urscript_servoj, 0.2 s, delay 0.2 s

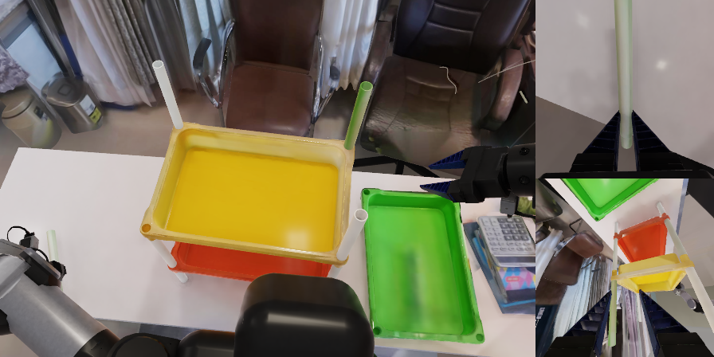R joints 50 -122 -72 -76 -150 79 30, 422 -287 497, 28 58 -77, -90 44 0, 51. L joints 106 140 27 -56 20 -32 -40, 259 651 61, 19 9 -98, 43 -90 0, 21. Camera 7 2 1204, 48 5 -87, 8 -100 -1
servoj([0.8718, -2.1221, -1.2521, -1.3327, -2.6262, 1.3750, 0.5272]) # right
rq_move(129) # right
servoj([1.8445, 2.4388, 0.4638, -0.9764, 0.3439, -0.5601, -0.6921]) # left
rq_move(202) # left

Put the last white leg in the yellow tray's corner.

rq_move(127) # right
servoj([1.8255, 2.3687, 0.4902, -1.0145, 0.3465, -0.5787, -0.6224]) # left
rq_move(255) # left
